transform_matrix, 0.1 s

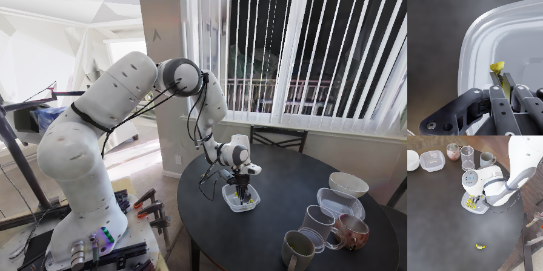R 557 -124 23, -14 -32 -94, 37 86 -35, 11. Camera 71 -507 663, 51 76 -41, 83 -56 -1
matrix: -0.920 0.365 -0.140 0.557 0.391 0.862 -0.322 -0.124 0.003 -0.351 -0.936 0.023; gripper: 0.011

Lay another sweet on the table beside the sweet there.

matrix: -0.920 0.367 -0.136 0.553 0.391 0.865 -0.315 -0.120 0.002 -0.343 -0.939 0.025; gripper: 0.000
